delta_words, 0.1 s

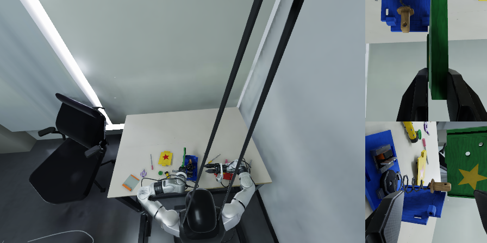R 141 954 393, -96 26 9, -25 -96 11, 59. L -17 890 376, 8 55 83, -100 1 10, 13. Camera 1094, -1 76 65, 100 2 0

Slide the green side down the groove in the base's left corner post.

R right 0 close 1 L left 1 down 8 near 2 ccw 1 tipleft 1 close 13
